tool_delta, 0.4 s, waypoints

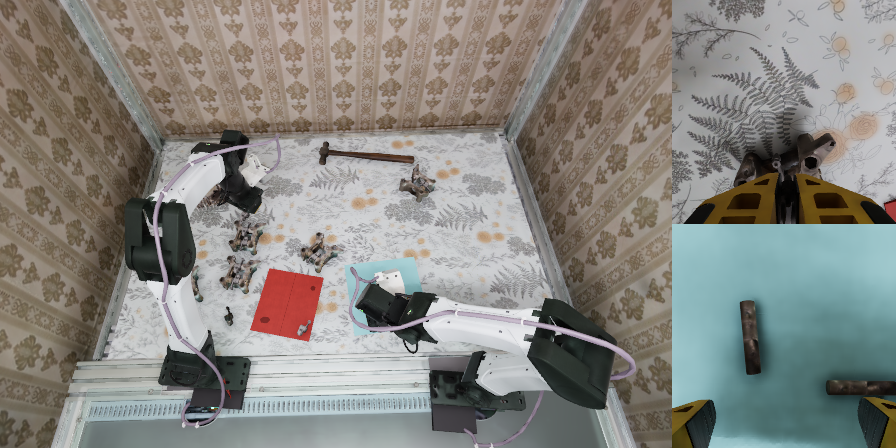R 110 899 307, -3 89 46, 97 -7 21, 73. L -248 845 574, 9 98 15, 87 -1 -50, 6. Camera 946, -2 85 52, 100 3 0

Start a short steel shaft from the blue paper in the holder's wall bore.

R507483497510504498499 L500500500500500500494
